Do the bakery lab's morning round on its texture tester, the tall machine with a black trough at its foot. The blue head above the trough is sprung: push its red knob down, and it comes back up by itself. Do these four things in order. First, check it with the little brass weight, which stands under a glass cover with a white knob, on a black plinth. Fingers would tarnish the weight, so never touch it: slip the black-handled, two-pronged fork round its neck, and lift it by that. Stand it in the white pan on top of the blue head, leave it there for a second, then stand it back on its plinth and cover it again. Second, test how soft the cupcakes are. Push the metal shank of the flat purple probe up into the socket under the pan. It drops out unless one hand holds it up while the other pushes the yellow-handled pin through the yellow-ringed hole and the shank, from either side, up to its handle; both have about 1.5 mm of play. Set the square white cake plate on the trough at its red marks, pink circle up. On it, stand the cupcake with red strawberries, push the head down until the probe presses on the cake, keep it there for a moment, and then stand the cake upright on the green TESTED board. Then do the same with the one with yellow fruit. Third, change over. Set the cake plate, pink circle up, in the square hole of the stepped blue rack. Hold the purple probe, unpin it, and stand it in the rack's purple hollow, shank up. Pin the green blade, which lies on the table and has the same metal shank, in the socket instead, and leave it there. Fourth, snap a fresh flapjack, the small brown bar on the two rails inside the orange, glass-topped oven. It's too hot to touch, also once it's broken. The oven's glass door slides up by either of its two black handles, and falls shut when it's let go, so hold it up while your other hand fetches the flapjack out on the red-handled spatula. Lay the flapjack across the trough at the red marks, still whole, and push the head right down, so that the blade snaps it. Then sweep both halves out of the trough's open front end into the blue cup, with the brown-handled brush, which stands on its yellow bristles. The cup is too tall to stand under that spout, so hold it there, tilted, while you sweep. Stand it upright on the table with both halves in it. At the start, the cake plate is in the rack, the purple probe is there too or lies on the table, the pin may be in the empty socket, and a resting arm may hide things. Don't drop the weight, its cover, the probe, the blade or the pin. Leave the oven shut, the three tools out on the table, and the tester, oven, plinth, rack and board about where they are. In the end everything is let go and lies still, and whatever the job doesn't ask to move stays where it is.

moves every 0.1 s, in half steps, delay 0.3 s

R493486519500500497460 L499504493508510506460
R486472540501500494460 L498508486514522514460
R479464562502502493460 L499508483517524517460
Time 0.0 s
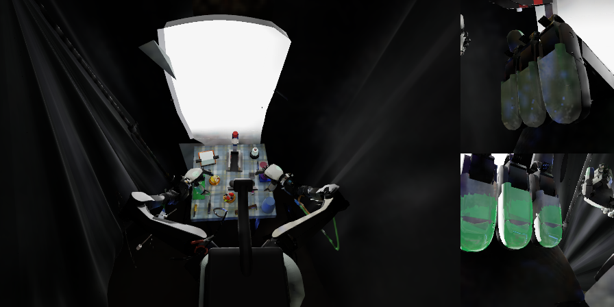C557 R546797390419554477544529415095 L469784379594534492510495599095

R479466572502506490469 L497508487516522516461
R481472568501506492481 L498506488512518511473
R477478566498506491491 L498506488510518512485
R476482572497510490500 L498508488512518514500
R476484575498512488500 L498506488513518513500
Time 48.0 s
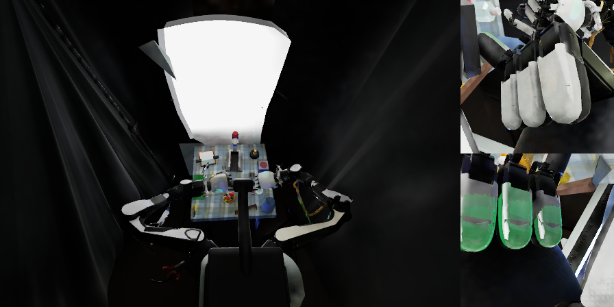C557 R551794381501597474600500503039 L490772378529593521596471494013

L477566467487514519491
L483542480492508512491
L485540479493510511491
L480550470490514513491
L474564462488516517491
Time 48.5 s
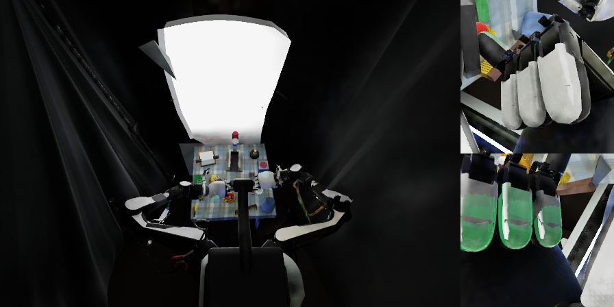C557 R551794381501597474600500503039 L485785372518598511598483488013

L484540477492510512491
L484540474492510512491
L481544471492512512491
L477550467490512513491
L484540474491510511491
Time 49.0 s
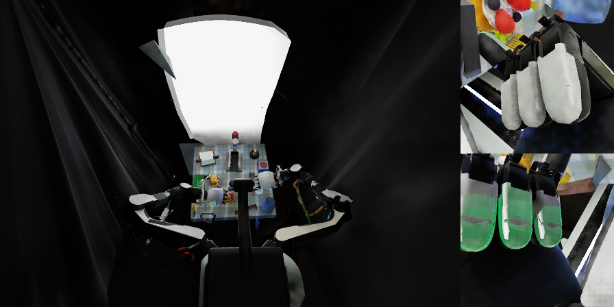C557 R551794381501597474600500503039 L481795366508600502598493479013

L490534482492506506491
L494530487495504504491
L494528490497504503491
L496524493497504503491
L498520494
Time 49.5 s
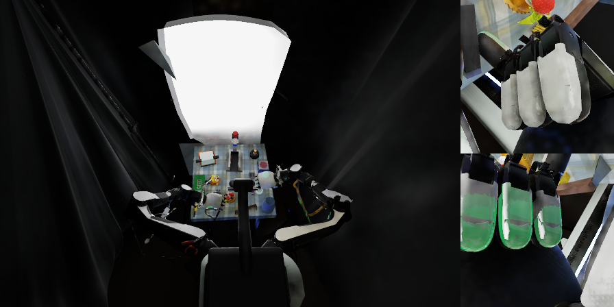C557 R551794381501597474600500503039 L477805360499600496596499472013

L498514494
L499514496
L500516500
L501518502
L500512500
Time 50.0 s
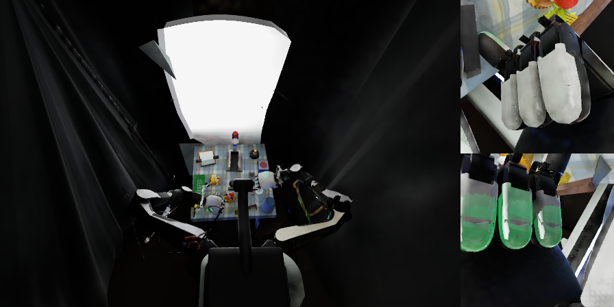C557 R551794381501597474600500503039 L476809358498600495595500470013

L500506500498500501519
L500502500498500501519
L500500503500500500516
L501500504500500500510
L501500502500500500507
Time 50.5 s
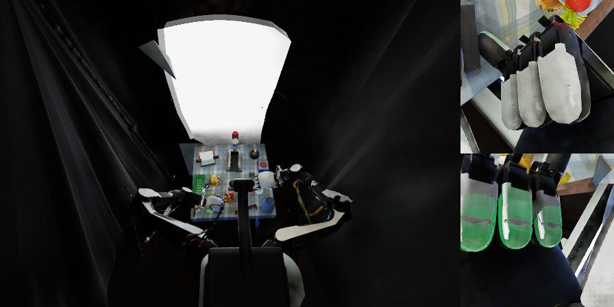C557 R551794381501597474600500503039 L476812358497600494595501470015

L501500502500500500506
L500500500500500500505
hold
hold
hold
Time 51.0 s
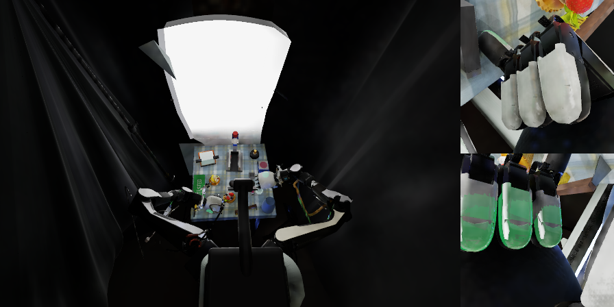C557 R551794381501597474600500503039 L475812358497600493595501470022

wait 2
R485502504500496500500 L500480500
R468502508500494500500 L500462500
R457510507501492502500 L498446504
R451518507501490502500 L497440503
R469528500500492500500 L474442506491496502500
R483536498 L451448510481490505500
R495536494 L435464515477488506500
R499532493 L424480519475486508500
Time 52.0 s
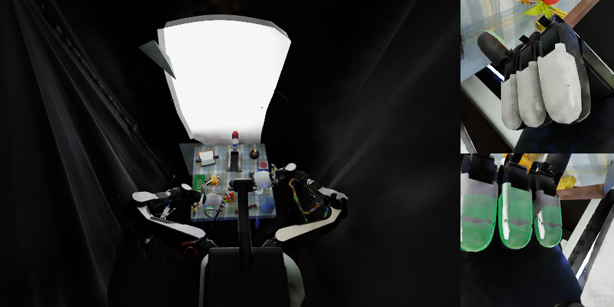C557 R545796383502597475600500507039 L475803358497599490596500471023

R499518496500502500462 L423494514472484507500
R497508497498500501462 L428502511471486506500
R497500500498500501476 L454504507481492503500
R499500498500500500489 L461512504485494504500
R499500498500500500489 L466514500483492504500
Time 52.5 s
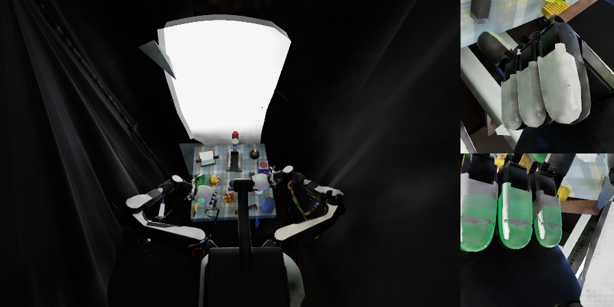C557 R544803382502597476600500507021 L461797359494594467598499481023

R497500497500500500489 L466516497483494504500
L469514503487494503500
L476516499490496503500
L485516497493498501500
L489516496496498501500
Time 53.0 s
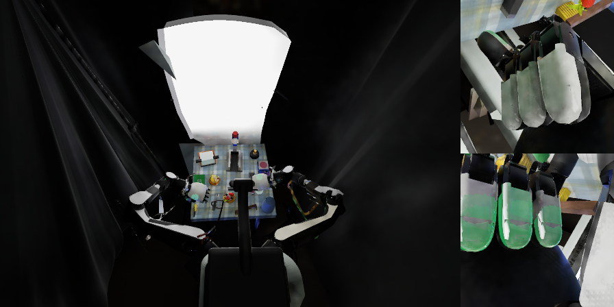C557 R544803382502597475600500507015 L452799360494588454599500488023

L492516496496498501500
L491516495
L492514496496498501500
L492510496
L496506498
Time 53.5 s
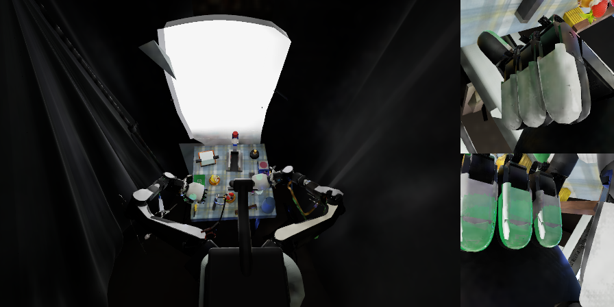C557 R544803382502597475600500507015 L449802359494586450599501490023

L499502498
L499502498
hold
R500482500
R500464500
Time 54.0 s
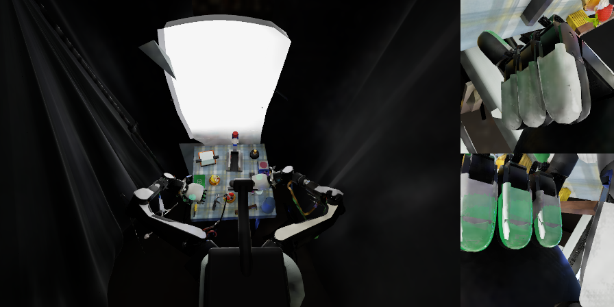C557 R544803382502597475600500507015 L448804359494585448600501491023

R499446508501502502490
R500438518504506502490
R500432550504518502490
R497430575504528502490
R496438589507532502490
R495450588507530502490
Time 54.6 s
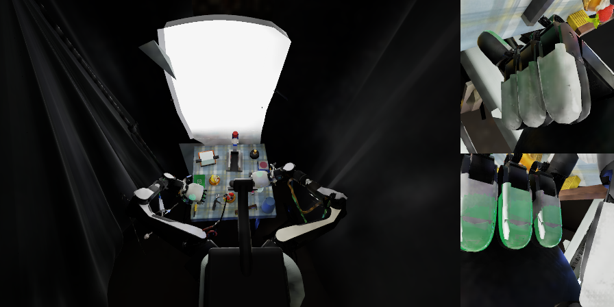C557 R543794383502596473600499504015 L448804359494585448600501491023

R494464570504524502490
R494470570503526500490
R495472575503528500490
R492474569506524501490
R491478570504526502490
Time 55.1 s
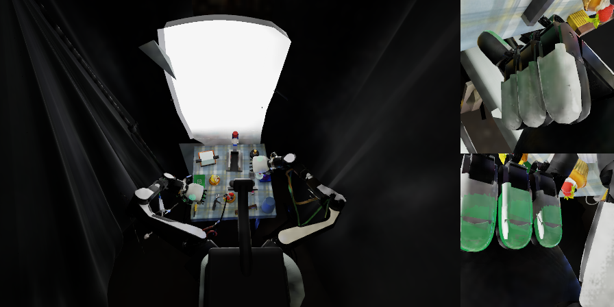C557 R543782400495597474598499480015 L448804359494585448600501491023

R492482575503528500490
R494486568503524500490
R492488569503524500490
R492492575503528500490
R493494566504524499490
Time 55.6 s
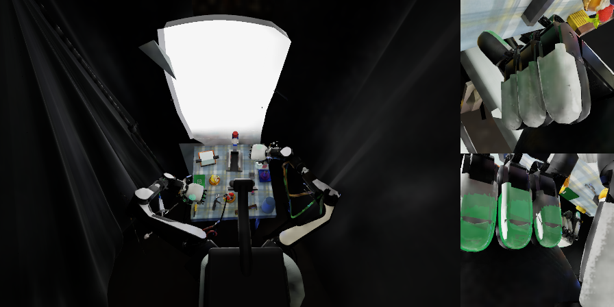C557 R543778417490597478590499456015 L448804359494585448600501491023

R490500566503524500490
R491508570500528500490
R491508565502524499490
R491512557503520500490
R491516552501518502490
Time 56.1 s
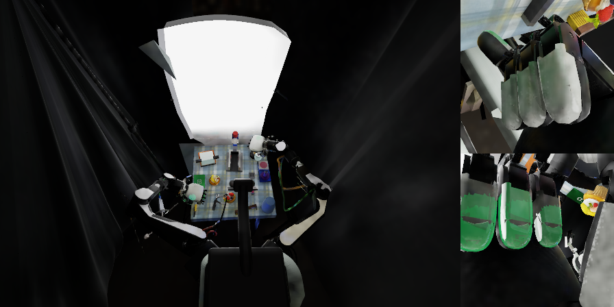C557 R543778432484597480578500437015 L448804359494585448600501491023

R494518549500518500490
R492514540500516500490
R492508528502510499490
R493510519502506499490
R497512515500506500490
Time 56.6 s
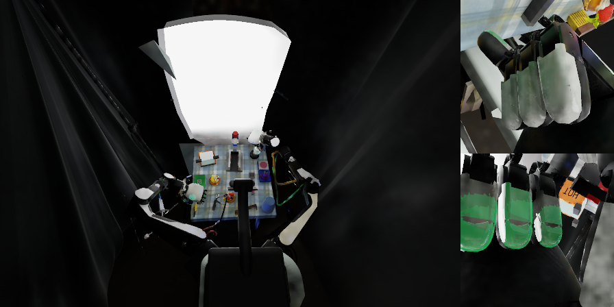C557 R542781443482597483568500426015 L448804359494585448600501491023

R502514514500506500490
R500512513
R499510514501506502490
R497510513501506502490
R499510511
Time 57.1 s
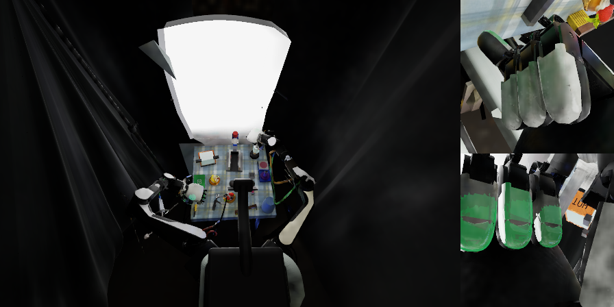C557 R541784447482597484564499423015 L448804359494585448600501491023

R498504507
R499500506
R501498504
hold
hold
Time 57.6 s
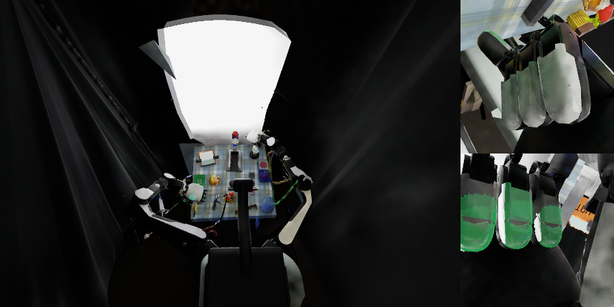C557 R541786448481597485562500422015 L448804359494585448600501491023

hold
R500512503
R497524503
R496522501
R496520498
R497518500
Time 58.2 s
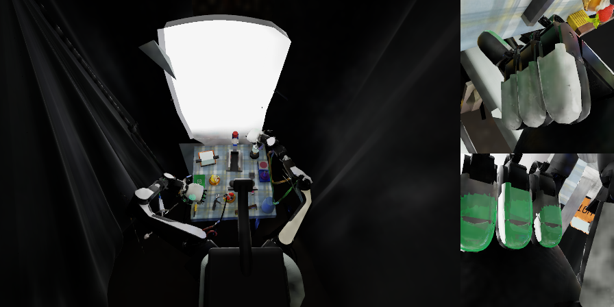C557 R541787449481597486562501421015 L448804359494585448600501491023

R500518500
R501516502
R503518500
R500516500
R500516500
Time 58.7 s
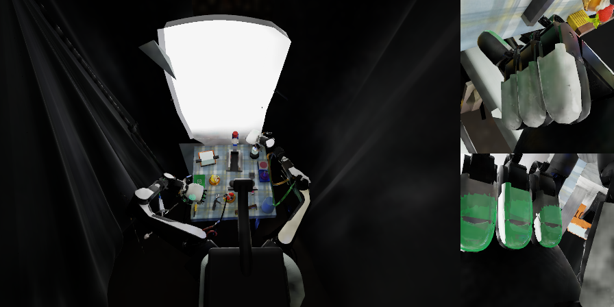C557 R540792449481597485562500422015 L448804359494585448600501491023

R500510500500502500525
R500504500500502500525
R500500500500502500520
R500500500500500500513
R500500500500500500509
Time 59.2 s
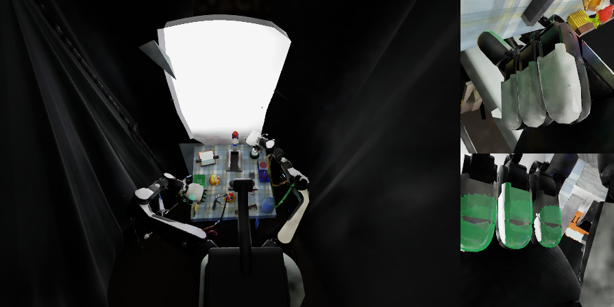C557 R541795449481597486562500421018 L448804359494585448600501491023

R500500500500500500507
R500500500500500500506
R499500498500500500505
R499500498500500500505
R500500500500500500505
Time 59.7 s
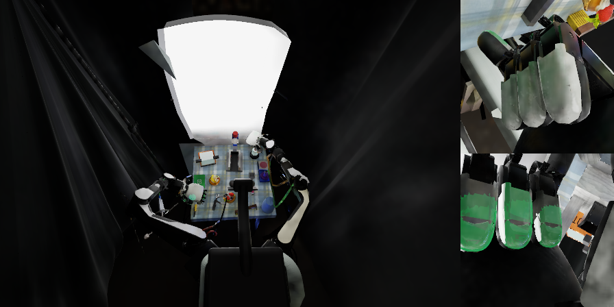C557 R541795449481597486561501421030 L448804359494585448600501491023

R500500500500500500505
R500500500500500500505
hold
R501478502
R504458502
R510440502501498502500
R518436503500498503500
R545456488494498508500
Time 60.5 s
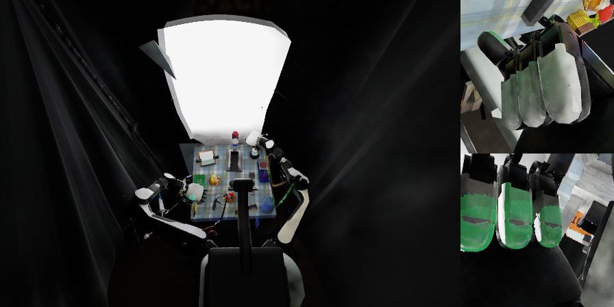C557 R541794448481597485561499421030 L448804359494585448600501491023

R566474476489498515500
R575484471486500517500
R580494465483500517500
R576502457480498519500
R562504462481498518500
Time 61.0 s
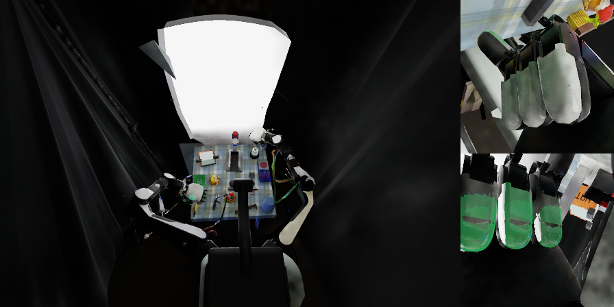C557 R548783445473594478564500423030 L448804359494585448600501491023

R559510456480498519500
R555512447478498524500
R538510461484498516500
R535512461483498517500
R526516450478496524500
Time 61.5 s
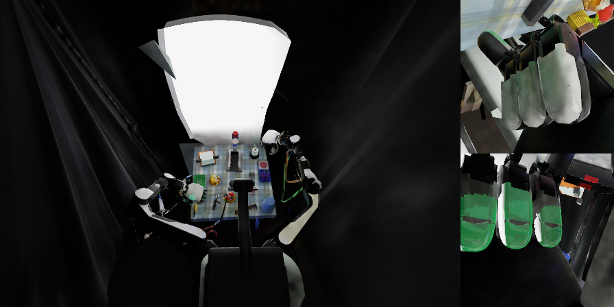C557 R560784434458582462567499426030 L448804359494585448600501491023

R511524436475494529500
R503532432473494527500
R490532438476494525500
R485530450483494517500
R481526461487496513500
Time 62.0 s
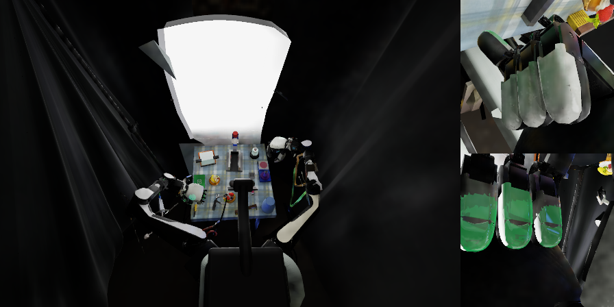C557 R564787423446567449569500427030 L448804359494585448600501491023

R482520466489496512500
R491512479492498506500
R491512486495498504500
R488512489
R490514488497498503500
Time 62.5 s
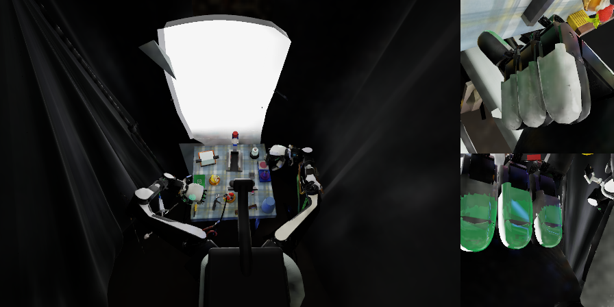C557 R561793413440551439571500430030 L448804359494585448600501491023

R490512488
R491512489497500503500
R488510489
R491512489497500503500
R495506494
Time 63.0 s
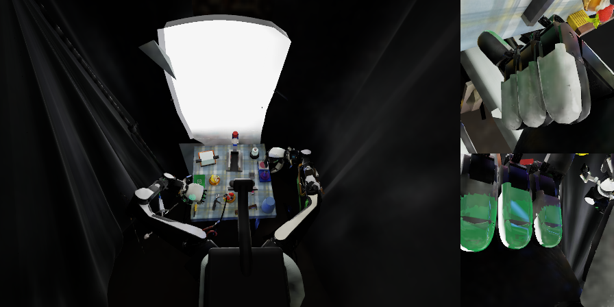C557 R559795411439549438572501430030 L448804359494585448600501491023

R500504497
hold
hold
R493512495 L500512497
R488522492500496500500 L501522494
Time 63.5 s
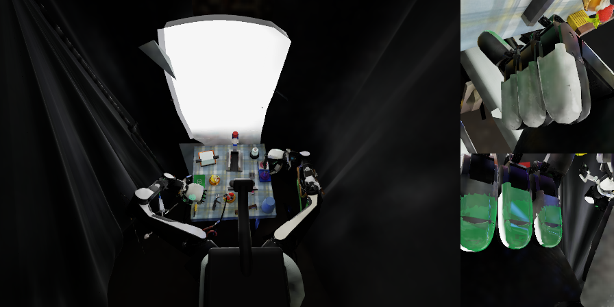C557 R557797409438547437572500430030 L448804359494585448600501491023

R488522489 L501520494
R487520490 L501520494
R489518491 L500518497
R492516491 L501520494
R494514492 L502514496
R495512494 L501514494
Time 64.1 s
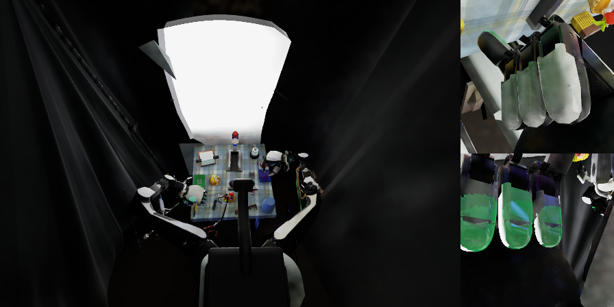C557 R556801408440548436573501432030 L448807357495585448599500490023

R492512494 L499514496
R494514492 L499516496
R495510494 L500512497
R497506497500500500468 L502506499498502501475
R497502500500500500468 L500502500500502500475
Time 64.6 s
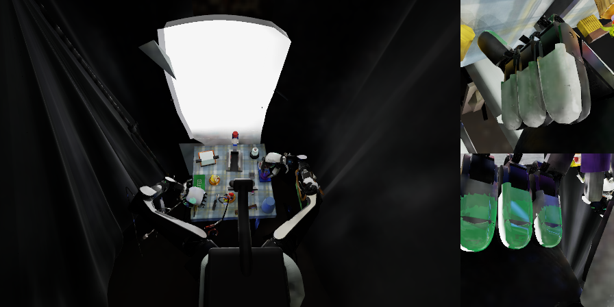C557 R554804407440548436573501431030 L448811356495585448599500490023

R497502500500500500479 L500500503500500500485
R499502498499500498485 L501500502500500500491
R499502498499500498485 L501500502500500500491
R499502498500498500485 L501500502500500500491
hold
